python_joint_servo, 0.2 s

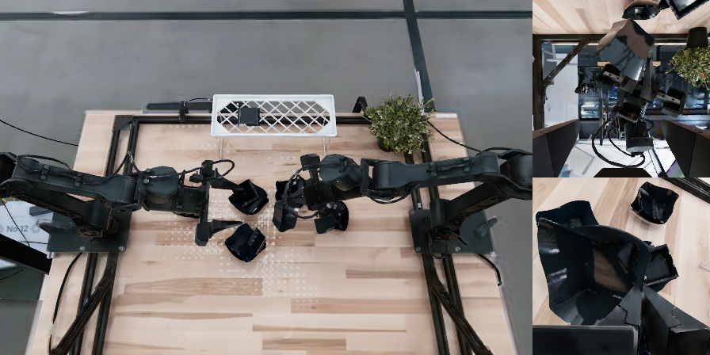R joints -6 77 47 -5 -2 -28, 40 -56 165, 6 78 -62, 91 22 36, 1. L joints -1 65 34 16 -2 1, -6 75 238, 1 -97 -26, 100 1 0, 79. Camera -303 10 1049, 41 0 -91, 0 -100 0
right.servo_j([-0.104, 1.341, 0.814, -0.086, -0.038, -0.495])
right.gripper.move(0.001)
left.servo_j([-0.025, 1.128, 0.596, 0.275, -0.040, 0.011])
left.gripper.move(0.079)

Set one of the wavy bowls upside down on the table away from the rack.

right.servo_j([-0.070, 1.344, 0.793, 0.096, -0.029, -0.800])
right.gripper.move(0.000)
left.servo_j([-0.018, 1.128, 0.593, 0.282, -0.035, 0.011])
left.gripper.move(0.080)
